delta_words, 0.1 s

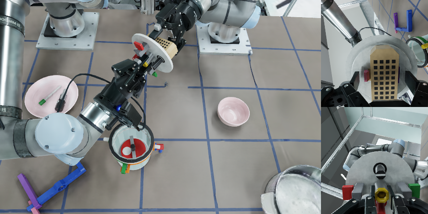R -15 488 425, 60 -21 77, 34 94 0, 24. L 15 477 463, -59 22 -77, 34 94 0, 81. Camera 801, 5 86 50, 100 -5 0

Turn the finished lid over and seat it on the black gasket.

R up 1 close 24 L right 2 up 1 away 3 tipaway 0 close 1
